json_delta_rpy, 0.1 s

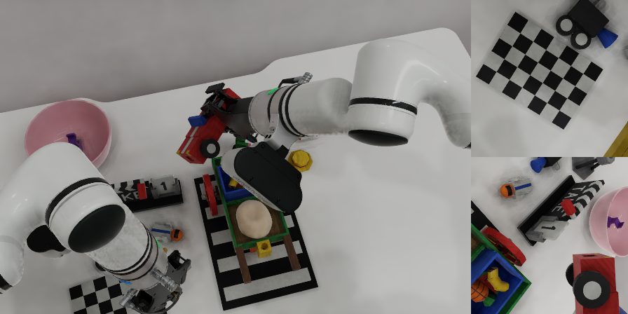R 484 -2 201, 53 35 -77, 48 62 62, 30. L 274 118 115, -5 -12 -99, 62 -78 6, 5. Camera 111 68 804, 45 -11 -89, -25 -97 0

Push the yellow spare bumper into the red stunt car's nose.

{"right": {"position": {"x": -8.2, "y": 6.3, "z": -1.0}, "rotation": {"roll": 1.5, "pitch": -2.3, "yaw": 0.6}, "grip": 0.00}, "left": {"position": {"x": 1.8, "y": 0.2, "z": 6.2}, "rotation": {"roll": -1.8, "pitch": 1.6, "yaw": 3.4}, "grip": 0.00}}
